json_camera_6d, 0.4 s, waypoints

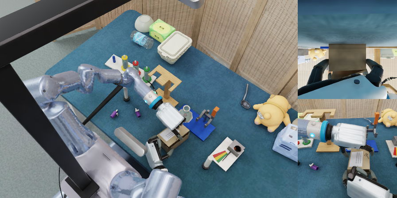R 65 196 1222, 64 -42 65, -74 -58 34, 83, tips 4 52 133, 5 151 140, -7 87 84, -25 86 81, -44 91 80. L 108 142 1214, 24 64 73, 59 50 -64, 91, tips -1 42 137, -2 149 145, 11 83 87, 29 84 82, 48 90 80. Camera 1196, 0 -51 -86
{"right": {"position": [0.065, 0.196, 1.222], "rotation": [-0.234, 0.695, 0.680, -0.736, -0.584, 0.343], "gripper": 0.083, "thumb": [0.004, 0.052, 0.133], "index": [0.005, 0.151, 0.140], "middle": [-0.007, 0.087, 0.084], "ring": [-0.025, 0.086, 0.081], "little": [-0.044, 0.091, 0.080]}, "left": {"position": [0.108, 0.142, 1.214], "rotation": [0.771, -0.585, 0.254, 0.589, 0.500, -0.635], "gripper": 0.091, "thumb": [-0.001, 0.042, 0.137], "index": [-0.002, 0.149, 0.145], "middle": [0.011, 0.083, 0.087], "ring": [0.029, 0.084, 0.082], "little": [0.048, 0.090, 0.080]}}

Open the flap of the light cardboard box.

{"right": {"position": [0.065, 0.196, 1.223], "rotation": [-0.246, 0.691, 0.680, -0.732, -0.592, 0.337], "gripper": 0.072, "thumb": [0.004, 0.051, 0.133], "index": [0.005, 0.152, 0.140], "middle": [-0.007, 0.087, 0.084], "ring": [-0.025, 0.086, 0.081], "little": [-0.044, 0.091, 0.080]}, "left": {"position": [0.108, 0.138, 1.207], "rotation": [0.791, -0.564, 0.237, 0.608, 0.676, -0.417], "gripper": 0.098, "thumb": [-0.001, 0.042, 0.137], "index": [-0.002, 0.149, 0.145], "middle": [0.011, 0.083, 0.087], "ring": [0.029, 0.084, 0.082], "little": [0.048, 0.090, 0.080]}}
